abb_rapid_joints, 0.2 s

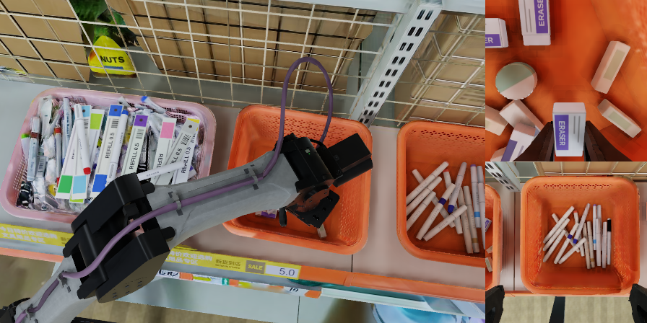R joints -13 74 90 -79 -7 -12, 272 -353 298, 46 1 -89, 1 -100 -1, 90. L joints -55 134 112 -58 -1 -26, 285 -96 46, 11 -13 -99, -50 -87 5, 19. Camera 53 -14 803, 37 5 -93, 13 -99 0
T_ROB_R: MoveAbsJ [-13.0,74.2,90.2,-79.4,-6.7,-12.1], vmax, fine, tool0;
T_ROB_R: g_MoveTo 89.6;
T_ROB_L: MoveAbsJ [-55.4,134.3,112.0,-57.8,-1.2,-25.7], vmax, fine, tool0;
T_ROB_L: g_MoveTo 19.3;

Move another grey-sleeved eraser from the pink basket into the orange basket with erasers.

T_ROB_L: MoveAbsJ [-55.2,135.0,109.9,-54.6,-0.4,-25.0], vmax, fine, tool0;
T_ROB_L: g_MoveTo 13.6;
